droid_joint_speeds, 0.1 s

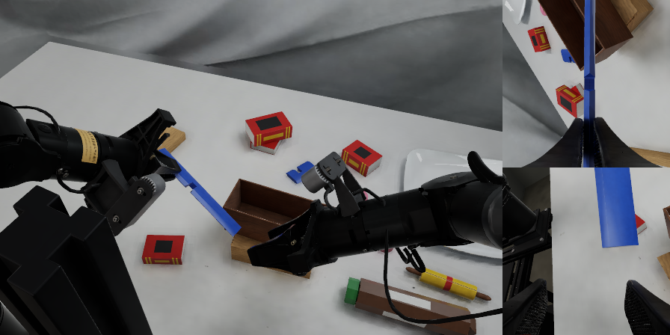R joints 24 95 -43 76 58 -93, 197 -9 164, -13 84 -52, 86 -16 -48, 55. L joints -25 59 -30 6 20 97, 245 151 198, 65 -36 -67, -43 55 -71, 7. Camera -100 -86 616, 66 23 -72, 32 -95 0

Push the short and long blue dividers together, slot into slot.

[0.00, 0.27, -0.55, -0.29, -0.46, 0.21, 0.34, 0.67, 0.01, -0.01, -0.02, 0.01, 0.02, 1.00]
